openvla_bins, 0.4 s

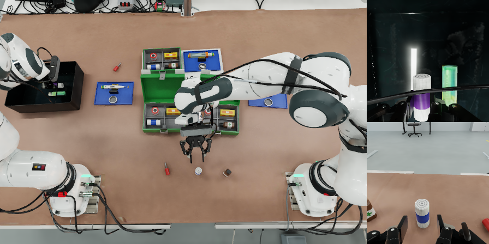R 61 169 964, 9 98 16, -100 9 -2, 50. L -675 -195 1150, 0 34 94, 5 94 -34, 27. Camera 1034, -1 -35 -94

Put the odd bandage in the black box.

127 128 128 128 128 128 143 128 129 128 128 128 128 12
